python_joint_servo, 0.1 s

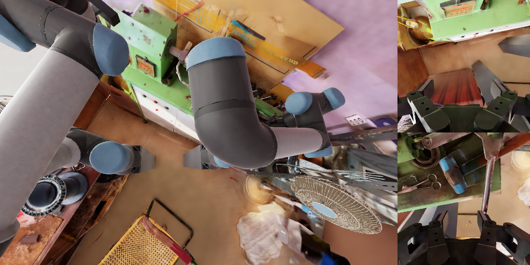R joints -265 -110 131 -101 -100 -43, 113 -498 173, -19 16 -97, -65 -76 1, 44. L joints -203 -117 116 -90 -90 17, 332 234 318, 2 -2 -100, -65 -76 0, 85. Camera -33 26 828, 20 -21 -96, -4 -98 20
right.servo_j([-4.627, -1.916, 2.292, -1.768, -1.753, -0.759])
right.gripper.move(0.044)
left.servo_j([-3.544, -2.045, 2.018, -1.570, -1.577, 0.305])
left.gripper.move(0.085)

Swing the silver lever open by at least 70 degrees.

right.servo_j([-4.755, -1.861, 2.355, -1.876, -1.804, -0.882])
